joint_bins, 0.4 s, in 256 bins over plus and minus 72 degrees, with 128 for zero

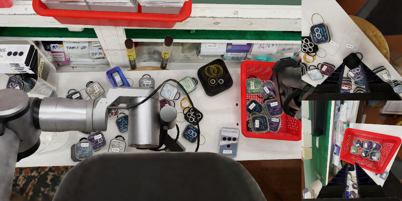R joints -34 -96 43 -133 -60 64 49, 328 -346 172, 33 -16 -93, -93 -20 -30, 23. L joints -59 23 -76 -101 54 82 132, 211 -25 19, -10 -10 -99, -73 68 1, 49. Camera 148 -20 887, 19 0 -98, -2 -100 0

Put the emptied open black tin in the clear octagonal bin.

128 128 128 128 128 128 128 59 123 140 138 107 139 140 122 73
